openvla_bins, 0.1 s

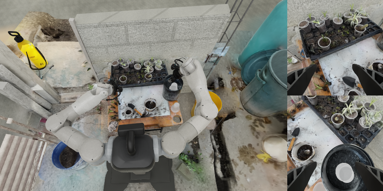R 223 -138 1227, -37 20 91, 58 -71 40, 74. L -203 -71 1198, 24 -18 95, 94 29 -18, 69. Camera 1328, -1 -49 -87

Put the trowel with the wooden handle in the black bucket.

127 128 126 129 128 128 232 128 128 128 128 128 128 217
